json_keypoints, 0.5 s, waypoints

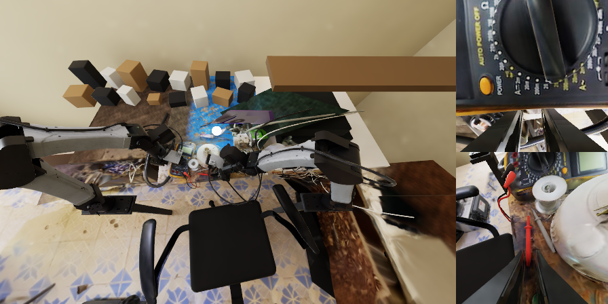R 138 31 27, -2 74 -67, 98 -11 -15, 18. L 207 259 29, 7 -3 -100, -98 18 -7, 29. Camera -68 -34 657, 45 -2 -89, -1 -100 1
{"right": {"points": [139.9, -58.3, 107.3, 119.5, 32.9, 29.7, 156.7, 28.6, 24.0]}, "left": {"points": [198.7, 261.9, 148.9, 183.0, 263.2, 27.5, 231.0, 254.4, 31.0]}}

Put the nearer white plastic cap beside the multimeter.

{"right": {"points": [138.4, -37.2, 92.7, 120.9, 54.9, 15.5, 157.1, 50.1, 10.5]}, "left": {"points": [198.9, 261.9, 148.9, 197.2, 260.6, 28.5, 216.8, 257.0, 30.0]}}
